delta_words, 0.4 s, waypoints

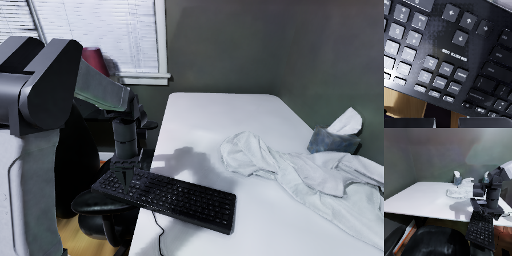R -175 436 383, -3 100 -9, 100 4 9, 0. Camera 507, 1 51 86, 100 -3 0

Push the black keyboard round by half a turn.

R left 64 up 5 near 11 tipaway 5 ccw 46 tipleft 1
